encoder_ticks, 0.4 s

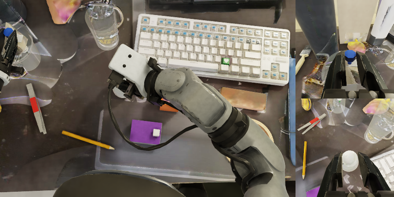R joints -54 -17 39 -7 31 62 20, 286 83 97, 24 71 -66, 95 -33 -1, 27. L joints -35 90 -82 2 -93 -47 9, 333 317 127, 98 0 -20, 0 -100 1, 19. Camera 100 0 729, 23 3 -97, 14 -99 0
1434,1853,2492,1970,2400,2756,2274,27,1654,3075,1116,2073,992,1511,2147,19

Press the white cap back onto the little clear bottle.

1453,1852,2514,1989,2384,2723,2273,0,1654,3075,1116,2073,992,1511,2147,0
